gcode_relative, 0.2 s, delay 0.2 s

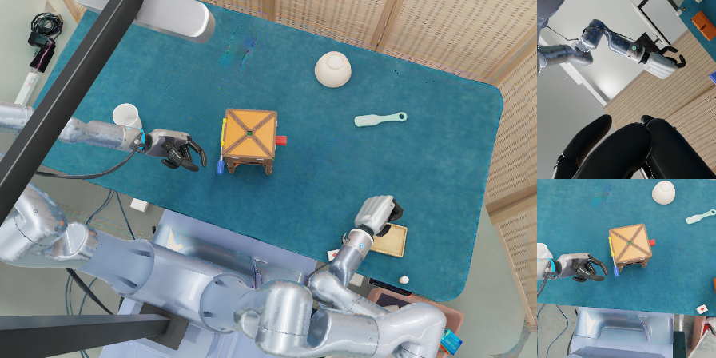R 327 -411 132, 9 -41 -91, 98 21 1, 15, tips -19 92 112, -40 105 142, -39 76 93, -50 75 74, -64 75 60. L 269 75 242, -17 -98 6, 67 -15 -73, 27, tips 11 94 120, 34 114 148, 30 72 85, 43 78 70, 57 75 56. Camera 7 -193 1224, 28 10 -95, 34 -94 0

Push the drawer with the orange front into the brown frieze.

T1 G91 G1 X-6.0 Y8.7 Z-16.5 A-1.0 B0.3 C-1.3 S18.0
T2 G91 G1 X3.4 Y-1.5 Z2.4 A1.3 B-2.1 C-2.5 S32.3
